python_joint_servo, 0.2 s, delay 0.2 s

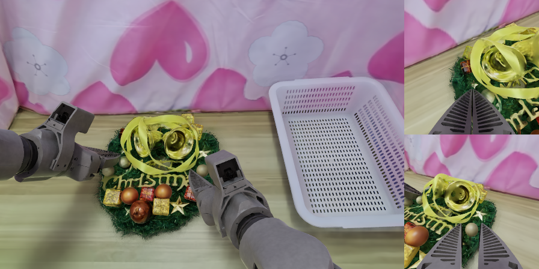R joints -49 8 -28 -105 -7 -62 2, 559 113 42, 65 38 -66, 48 -88 -3, 39. L joints 23 60 33 -95 -60 61 -4, 586 331 30, 45 -18 -88, -37 -93 0, 0. Camera 324 72 563, 54 8 -84, 9 -100 -4
right.servo_j([-0.847, 0.144, -0.497, -1.835, -0.114, -1.080, 0.040])
right.gripper.move(0.039)
left.servo_j([0.409, 1.056, 0.573, -1.657, -1.046, 1.056, -0.073])
left.gripper.move(0.000)

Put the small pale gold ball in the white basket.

right.servo_j([-0.846, 0.142, -0.499, -1.836, -0.113, -1.082, 0.039])
right.gripper.move(0.035)
left.servo_j([0.410, 1.055, 0.573, -1.656, -1.040, 1.055, -0.078])
